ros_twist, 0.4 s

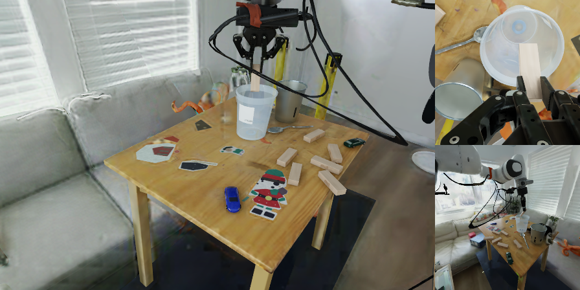R 667 -94 202, 9 -16 -98, 87 50 0, 24. Camera 323 605 420, 48 -71 -52, -83 -56 0

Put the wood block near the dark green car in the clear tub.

twist: {linear: {x: -0.006, y: 0.003, z: -0.111}, angular: {x: 0.00, y: 0.00, z: 0.00}}
gripper: {position: 0.000}
